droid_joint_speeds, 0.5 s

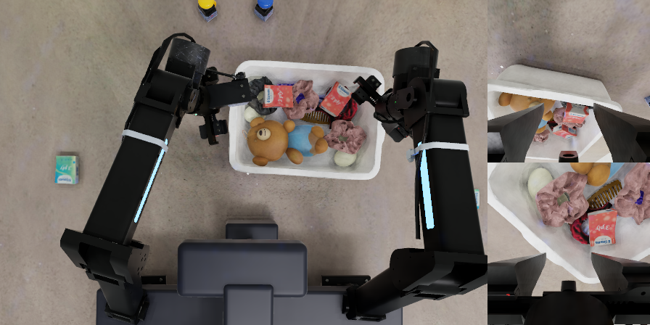R joints -4 123 106 -67 3 41, 438 -287 146, 11 -7 -99, 70 71 2, 66. L joints -18 129 113 -63 19 61, 445 58 148, 8 -36 -93, 98 19 1, 64. Camera 304 16 853, 2 -1 -100, 1 -100 2

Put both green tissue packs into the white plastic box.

[-0.53, -0.10, -0.13, -0.18, -0.05, -0.08, 0.21, 0.66, -0.61, -0.97, 0.34, 0.10, -0.15, 0.22]
